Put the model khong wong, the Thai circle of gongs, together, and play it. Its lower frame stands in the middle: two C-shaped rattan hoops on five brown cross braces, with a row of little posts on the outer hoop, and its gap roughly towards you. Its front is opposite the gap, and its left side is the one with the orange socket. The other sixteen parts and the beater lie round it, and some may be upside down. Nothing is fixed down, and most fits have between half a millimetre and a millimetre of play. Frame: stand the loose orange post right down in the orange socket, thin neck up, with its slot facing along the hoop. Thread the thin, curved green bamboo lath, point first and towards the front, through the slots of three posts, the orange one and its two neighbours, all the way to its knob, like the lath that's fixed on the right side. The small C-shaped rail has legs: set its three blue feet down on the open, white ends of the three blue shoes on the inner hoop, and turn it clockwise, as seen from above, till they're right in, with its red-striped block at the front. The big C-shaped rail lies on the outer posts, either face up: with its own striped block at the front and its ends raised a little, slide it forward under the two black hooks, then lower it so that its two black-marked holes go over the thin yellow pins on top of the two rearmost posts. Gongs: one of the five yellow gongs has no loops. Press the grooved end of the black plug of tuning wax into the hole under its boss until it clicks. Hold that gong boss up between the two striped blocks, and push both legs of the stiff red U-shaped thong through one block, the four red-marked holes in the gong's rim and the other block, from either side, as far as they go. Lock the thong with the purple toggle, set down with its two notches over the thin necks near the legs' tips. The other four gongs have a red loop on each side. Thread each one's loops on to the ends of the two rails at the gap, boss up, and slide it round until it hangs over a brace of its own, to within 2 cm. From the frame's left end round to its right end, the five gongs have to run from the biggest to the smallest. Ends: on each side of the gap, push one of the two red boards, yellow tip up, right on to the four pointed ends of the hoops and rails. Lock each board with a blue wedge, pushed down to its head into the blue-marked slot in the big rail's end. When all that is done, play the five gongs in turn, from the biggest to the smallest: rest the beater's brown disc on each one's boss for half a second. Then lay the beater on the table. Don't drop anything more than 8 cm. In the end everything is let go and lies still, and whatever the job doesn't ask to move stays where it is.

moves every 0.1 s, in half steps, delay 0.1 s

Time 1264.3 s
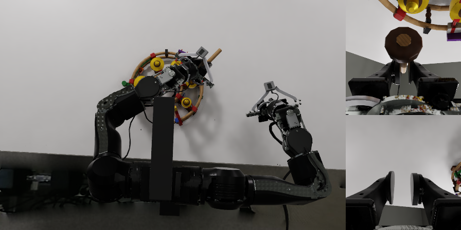C581 R577856319492589546402501481025e597797248 L531855353558567546429515569013e453821304

L501450518506496496490
L503460518508498494490
L501472516506498496490
L499476514506498496490
L501476514506498496490
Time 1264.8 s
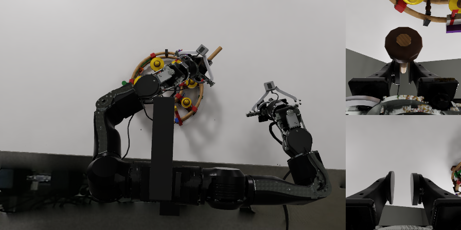C581 R577856319492589546402501481025e597797248 L530851353558567546429514569013e453820305

L501476514506498496490
L503476514506498496490
L502482510504498496490
L500488508
L500494504
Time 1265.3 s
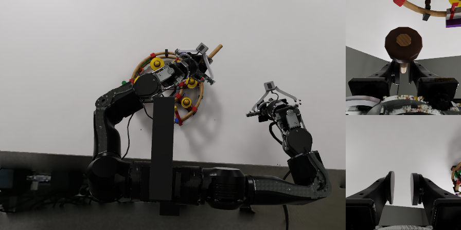C581 R577856319492589546402501481025e597797248 L531849355559566548429514569013e453820306

L500496502
hold
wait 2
L498510490e496510492
L490532460e485532469
L483556425502500500490e474558441
